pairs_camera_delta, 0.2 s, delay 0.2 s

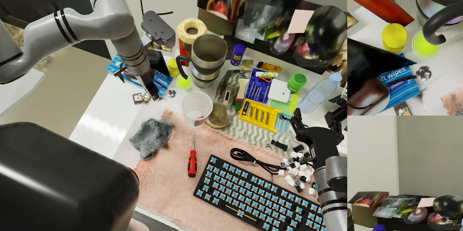R 310 4 571, 12 -77 63, 99 12 -5, 64. L -67 -70 744, 13 37 92, 60 71 -37, 38. Camera 753, -1 -41 -91

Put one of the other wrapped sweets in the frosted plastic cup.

L: position x=-22 y=-5 z=+69 rotation rx=+1.3 ry=-2.4 rz=-0.1 grip=+1
